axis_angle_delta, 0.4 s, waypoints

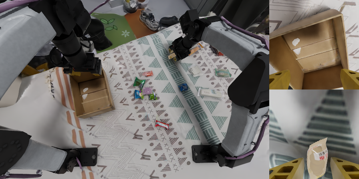R 501 -183 16, 19 11 -98, -85 -49 -22, 33. L 328 227 156, -10 5 -99, 0 -100 -5, 63. Camera 138 48 551, 29 -1 -96, -2 -100 1

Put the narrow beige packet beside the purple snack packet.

right position: -0.1 -0.1 0.1; rotation: 0.96 0.10 -0.28 0.8; gripper: 2.4
left rotation: 0.80 -0.30 -0.52 0.2; gripper: 6.3
